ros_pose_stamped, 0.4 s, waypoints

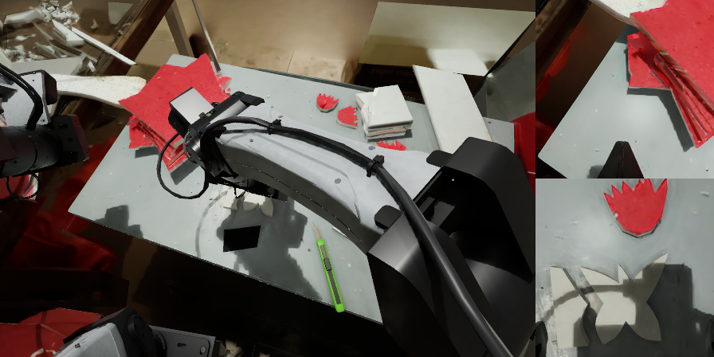R 312 95 85, 36 -4 -93, -13 -99 -1, 97. L 288 387 192, 62 25 -74, 37 -93 1, 0. Camera 54 0 566, 47 13 -87, 15 -99 -7
right_pose: {position: {x: 0.3117, y: 0.0946, z: 0.0854}, orientation: {x: 0.981, y: -0.066, z: 0.183, w: 0.008}}
right_gripper: {position: 0.0970}
left_pose: {position: {x: 0.2882, y: 0.3869, z: 0.1923}, orientation: {x: -0.916, y: -0.178, z: -0.353, w: 0.066}}
left_gripper: {position: 0.0000}

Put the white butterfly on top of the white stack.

right_pose: {position: {x: 0.3138, y: 0.0926, z: 0.0638}, orientation: {x: 0.980, y: -0.064, z: 0.187, w: 0.019}}
right_gripper: {position: 0.0656}
left_pose: {position: {x: 0.2942, y: 0.3894, z: 0.2029}, orientation: {x: -0.910, y: -0.176, z: -0.369, w: 0.071}}
